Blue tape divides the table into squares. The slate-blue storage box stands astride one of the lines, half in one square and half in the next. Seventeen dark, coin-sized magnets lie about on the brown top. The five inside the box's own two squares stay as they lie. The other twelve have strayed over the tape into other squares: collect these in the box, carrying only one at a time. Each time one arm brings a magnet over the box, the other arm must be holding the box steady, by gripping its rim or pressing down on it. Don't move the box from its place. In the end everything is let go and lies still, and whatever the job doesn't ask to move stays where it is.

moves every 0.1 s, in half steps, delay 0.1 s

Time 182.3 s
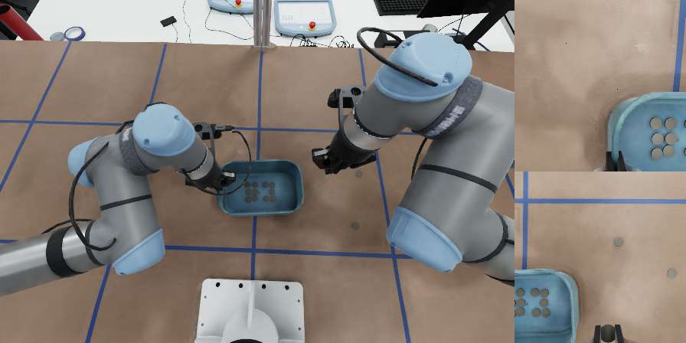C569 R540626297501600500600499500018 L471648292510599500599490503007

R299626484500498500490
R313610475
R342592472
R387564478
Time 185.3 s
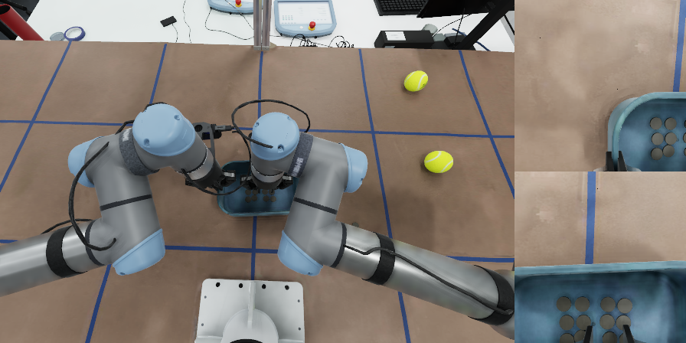C569 R504653293500600500600500501035 L471648292510599500599490503007

R502450502 L498496498500500500528
R502426502 L498460498500500500522
R502404502 L496428500500500500505
R520370501 L478384501
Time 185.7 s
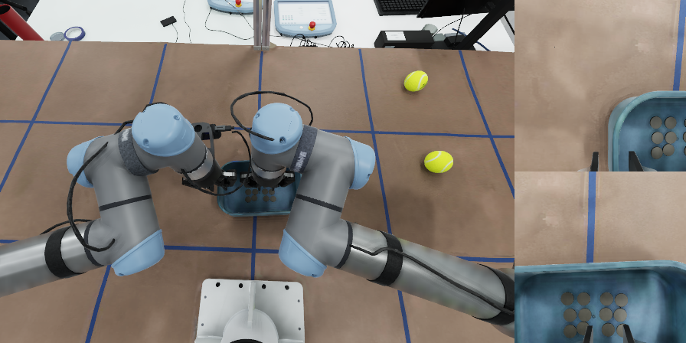C569 R504647293500600500600500501035 L471647292510599500599490503035

R540346498 L460352504
R570336497 L430338505
R564372497 L436372505
R586376496 L416376504
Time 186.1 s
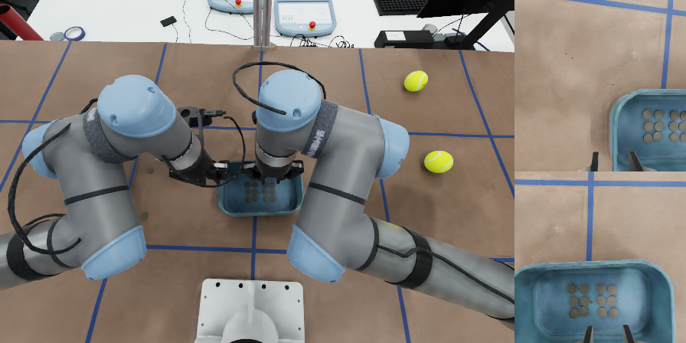C569 R508630293500600500600500501035 L467631292510599500599490503035

R606384495 L396382505
R628380494 L374378506
R606408495 L396404505
R606414495 L396410505
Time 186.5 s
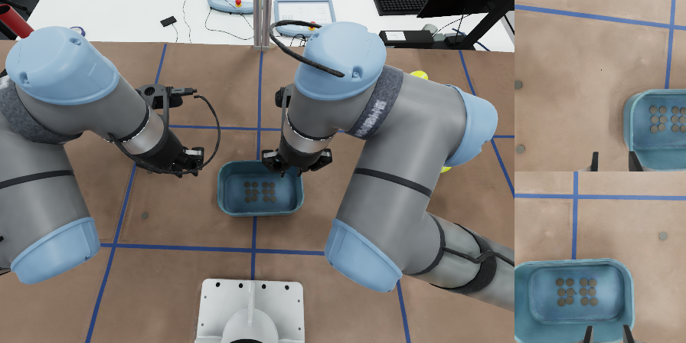C569 R519616293500600500600500501035 L456617293510599500599490503035

R604418495 L398416505
R580438496 L422436504
R558456497 L444454503
R536474498 L468472502
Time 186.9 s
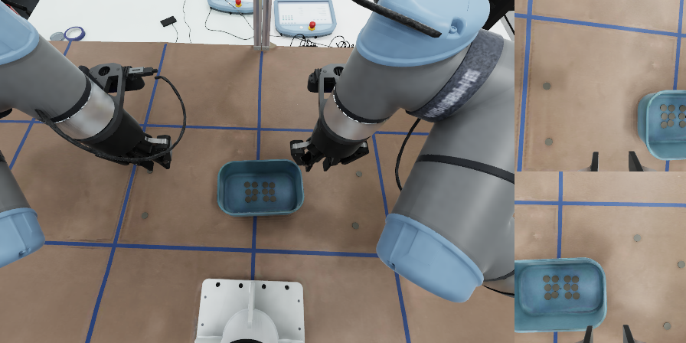C569 R531607292500600500600500501035 L444608293510599500599490503035

R520486499 L484484501
R510494500 L492492500
hold
R496502500 L504502500
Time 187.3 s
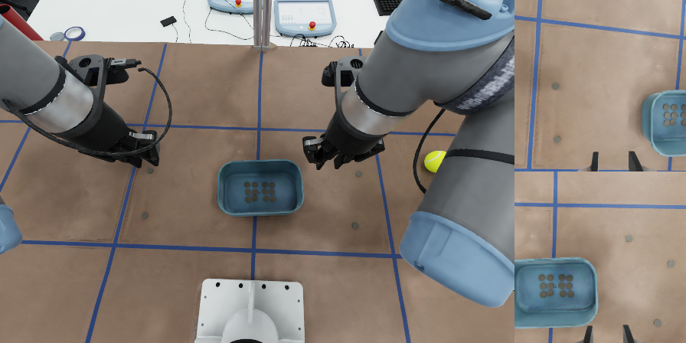C569 R535604292500600500600500501035 L441605294510599500599490503035

R494504500 L506504500
R494504500 L506504500
R494504500 L506504500
R494504500 L506506500
R494502500 L504504500
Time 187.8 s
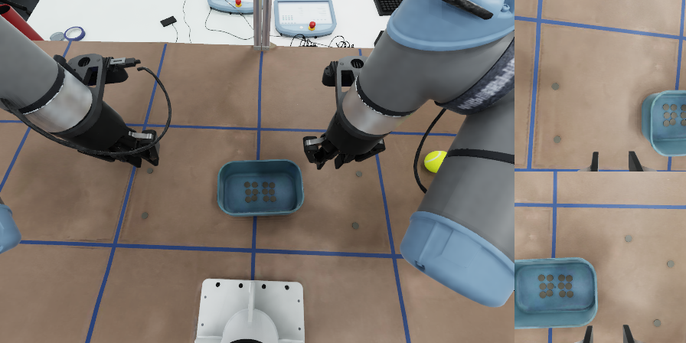C569 R535604292500600500600500501035 L441604294510599500599490503035

hold
hold
hold
hold
